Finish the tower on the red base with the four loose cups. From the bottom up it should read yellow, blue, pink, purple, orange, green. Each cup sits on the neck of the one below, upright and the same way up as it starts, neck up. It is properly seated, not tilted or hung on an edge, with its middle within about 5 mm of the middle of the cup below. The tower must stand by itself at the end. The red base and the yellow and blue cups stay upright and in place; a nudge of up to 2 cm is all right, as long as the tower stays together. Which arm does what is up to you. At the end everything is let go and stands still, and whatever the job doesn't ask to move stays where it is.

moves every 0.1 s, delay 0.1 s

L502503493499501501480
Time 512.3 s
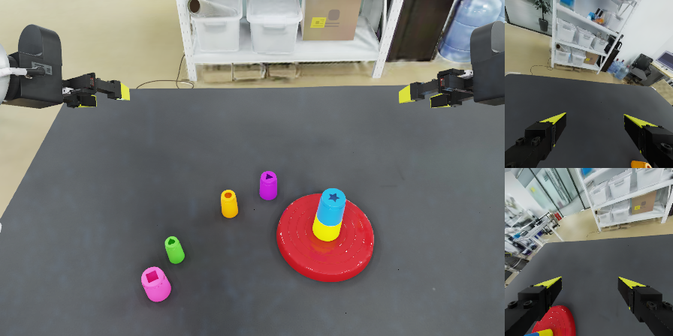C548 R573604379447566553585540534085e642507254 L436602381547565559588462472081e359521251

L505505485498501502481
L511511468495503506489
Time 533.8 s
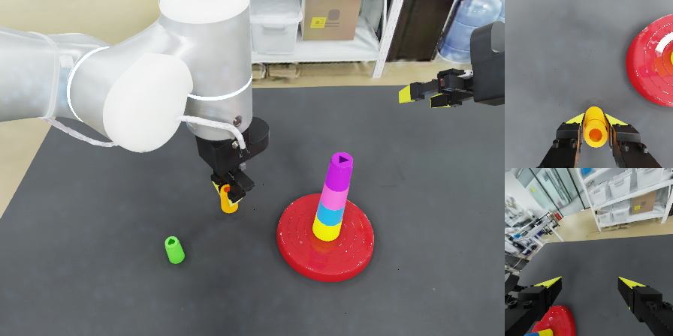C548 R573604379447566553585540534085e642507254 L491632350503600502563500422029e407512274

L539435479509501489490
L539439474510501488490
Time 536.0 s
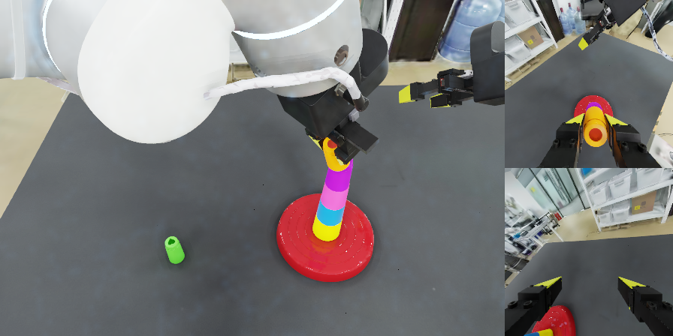C548 R573604379447566553585540534085e642507254 L529590334532591525562500421029e406500260

L506501505
L505500505
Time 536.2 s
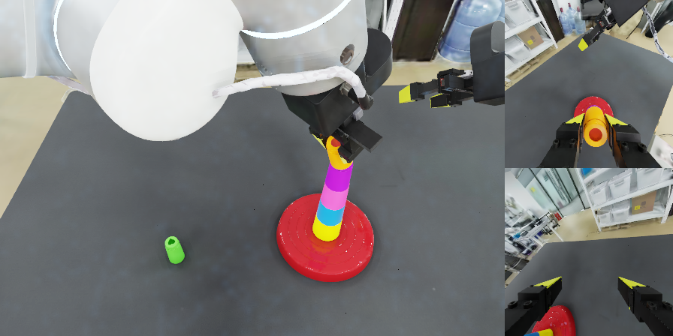C548 R573604379447566553585540534085e642507254 L530590335532591525562500421029e407500260

L505498505499499501490
L504497504497499503490
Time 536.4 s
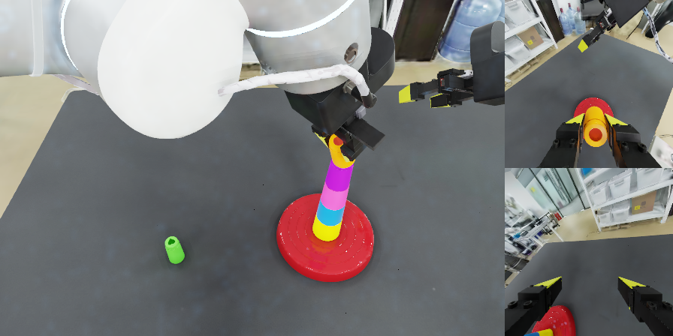C548 R573604379447566553585540534085e642507254 L531590336531592525562500422029e409500261

L505496505496500505490
L506495506495500507490
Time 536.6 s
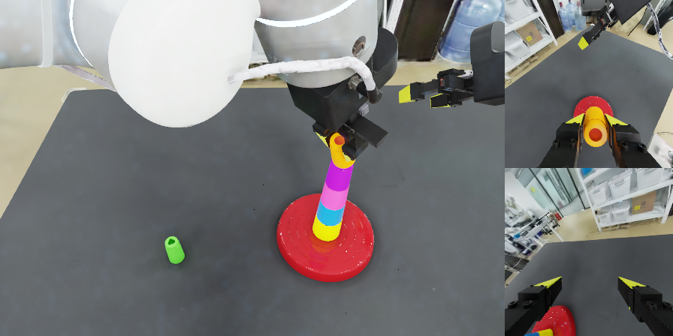C548 R573604379447566553585540534085e642507254 L531590336527594522562500422029e411500262

L507496506494500508490
L508497506494500507490
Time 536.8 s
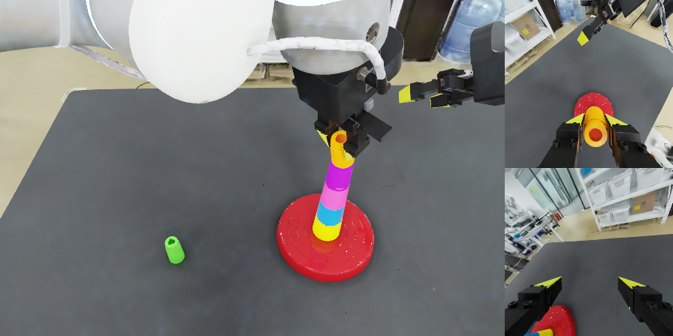C548 R573604379447566553585540534085e642507254 L531590336521596517562500422029e415500263

L506499506494500507490
L505500505494500508490
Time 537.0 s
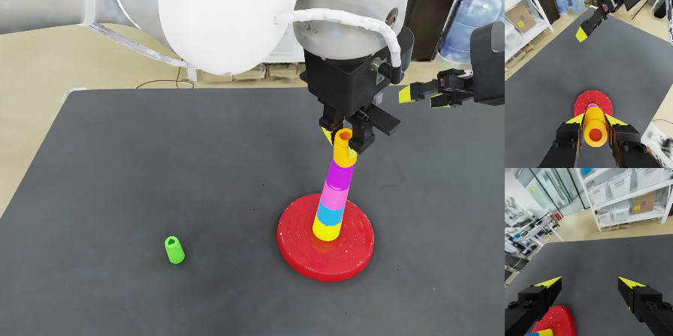C548 R573604379447566553585540534085e642507254 L532590337516598512562499421029e419501264

L506500506495500508490
L507500507495500507490
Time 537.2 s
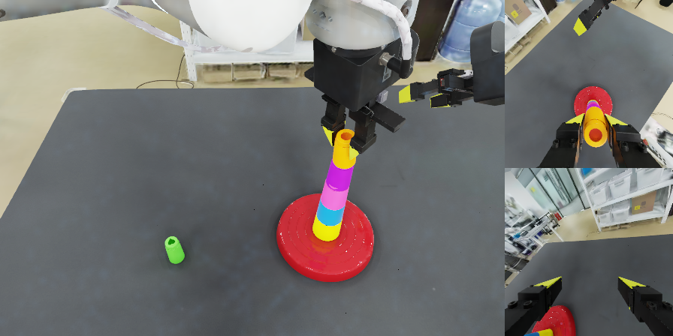C548 R573604379447566553585540534085e642507254 L532591337510599508562500421029e423502265

L501502503495499506490
L495504499496499506490
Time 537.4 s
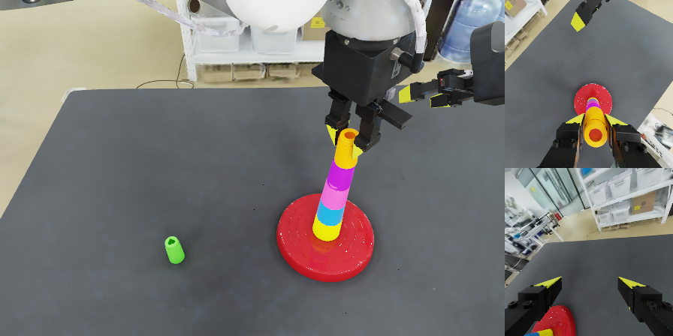C548 R573604379447566553585540534085e642507254 L533591337505600504562500422029e427503266

L495503498498500504490
hold
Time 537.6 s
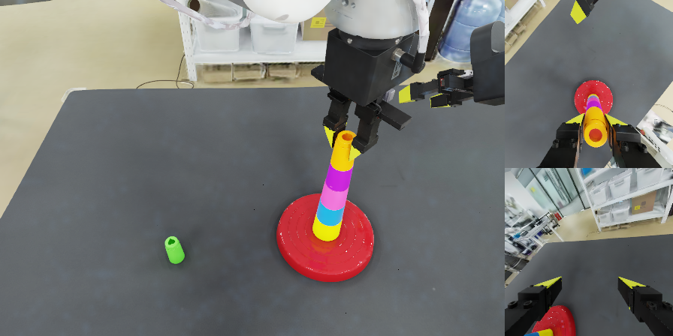C548 R573604379447566553585540534085e642507254 L532592337502600502562500422029e429503266

hold
hold
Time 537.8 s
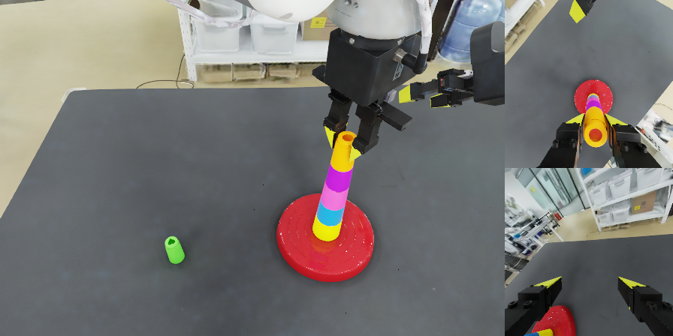C548 R573604379447566553585540534085e642507254 L532592337502600502562501422029e429503266

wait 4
L500500500500500500533
L500500500500500500533
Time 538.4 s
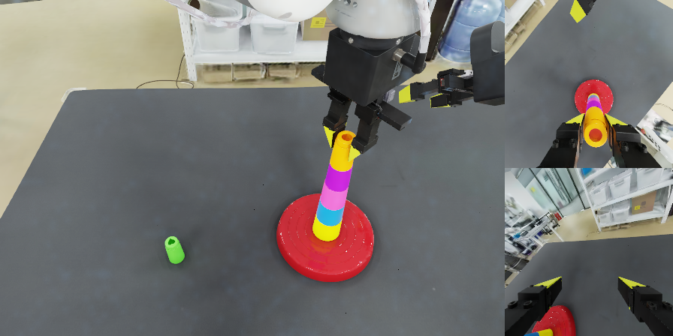C548 R573604379447566553585540534085e642507254 L532592337502600502562501422036e429503266

L499491500500500500525
L499481499500500500507
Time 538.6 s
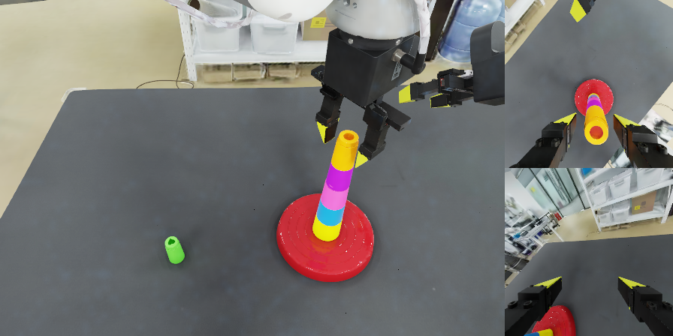C548 R573604379447566553585540534085e642507254 L531592336501600501562500421060e429503266

L477477493
L455478487501501498500
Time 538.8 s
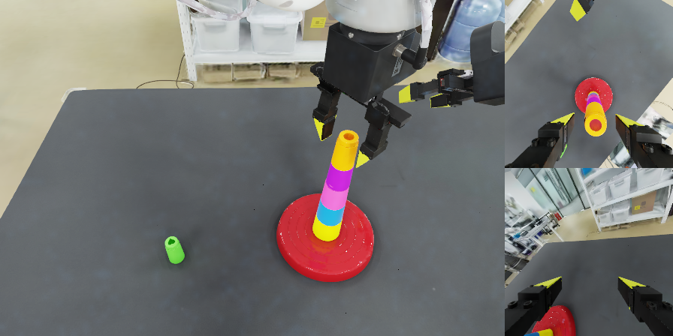C548 R573604379447566553585540534085e642507254 L529588335501600501562500421061e426501264

L435500485500502499500
L426520488500502500500
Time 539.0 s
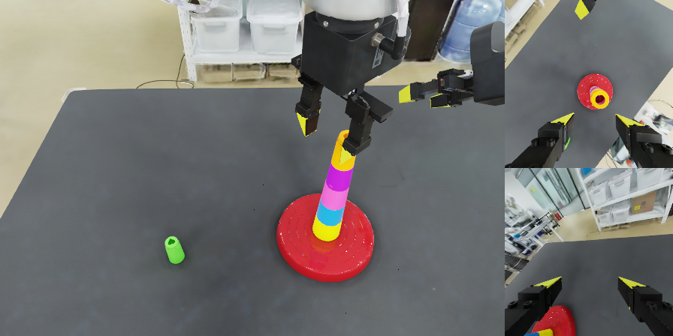C548 R573604379447566553585540534085e642507254 L519585333503600503560500420061e417498260

L424539489498502502500
L427545489498503502500
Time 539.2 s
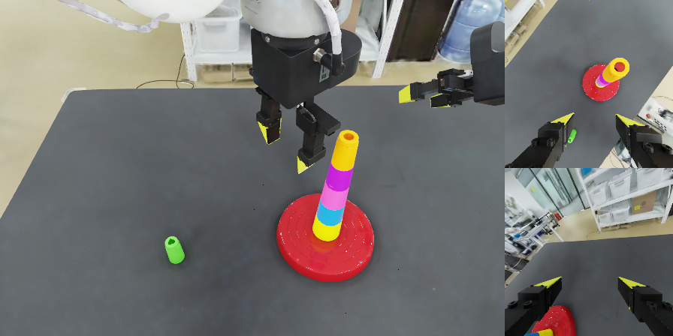C548 R573604379447566553585540534085e642507254 L505592331502600502558501418061e407497256

L432549491498503501500
L433551490498503501500
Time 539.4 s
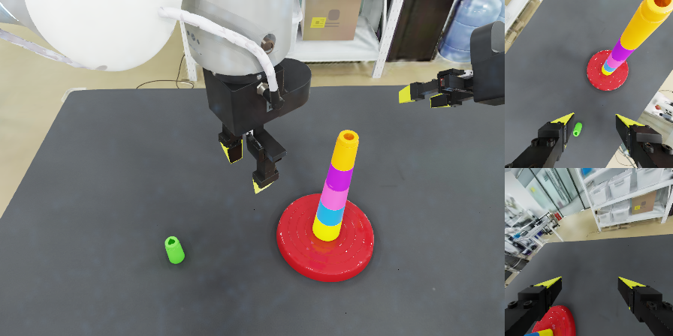C548 R573604379447566553585540534085e642507254 L492601330501600502555501416061e399498254

L436553492498502501500
L440554492498502501500
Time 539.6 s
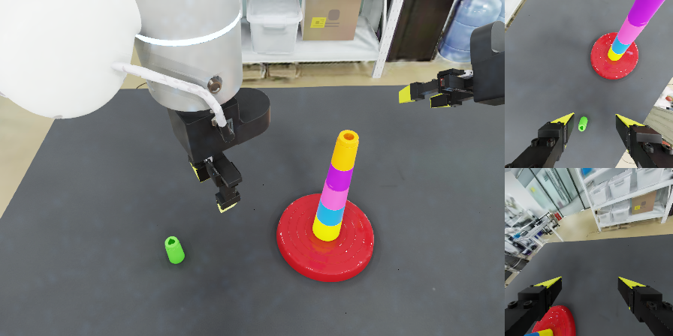C548 R573604379447566553585540534085e642507254 L481611329501600502552501415061e393499253

L452549493
L462544494498500500500
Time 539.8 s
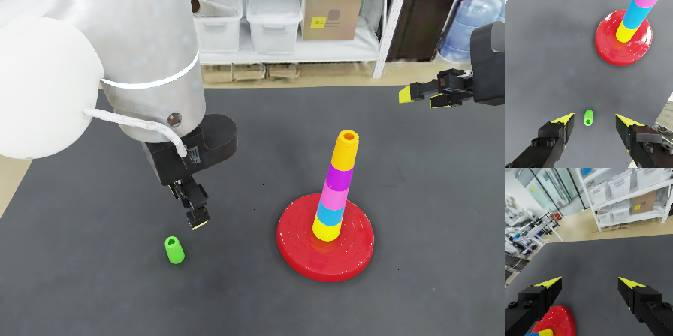C548 R573604379447566553585540534085e642507254 L471621329500600501551501414061e388501253

L477530496
L486521497
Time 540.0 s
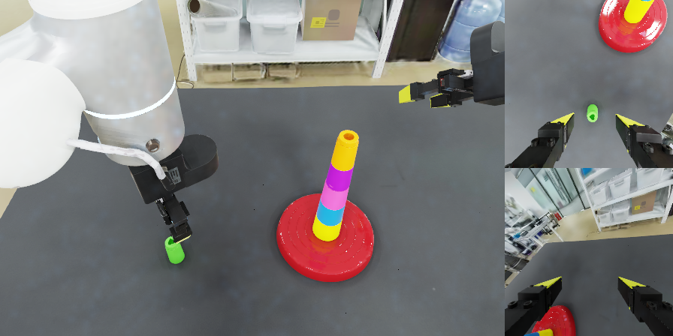C548 R573604379447566553585540534085e642507254 L466627328500600500551500414061e386503254

L495509499
L499504499
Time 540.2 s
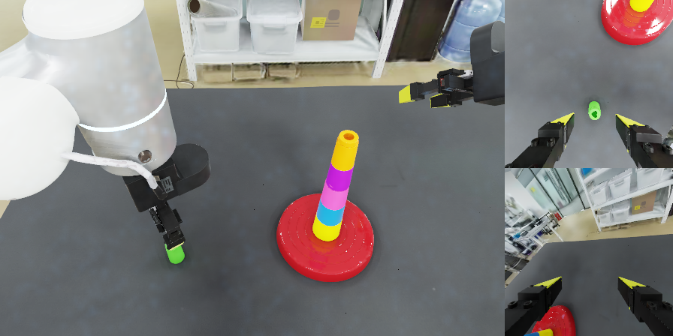C548 R573604379447566553585540534085e642507254 L464629328500600500551500414061e386503254

hold
hold
